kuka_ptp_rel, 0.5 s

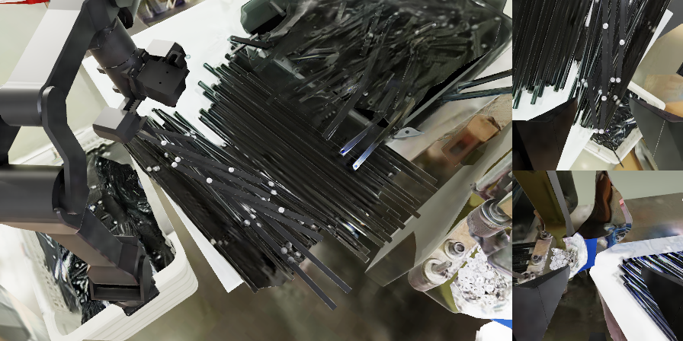R joints 0 70 73 -44 -1 -1, 353 -230 266, 75 2 -66, 2 -100 0, 86. L joints 50 92 84 -87 14 111, 199 403 162, 13 -22 -97, -87 -49 0, 63. Camera 96 6 725, 27 35 -90, 79 -61 0

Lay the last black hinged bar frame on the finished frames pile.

END
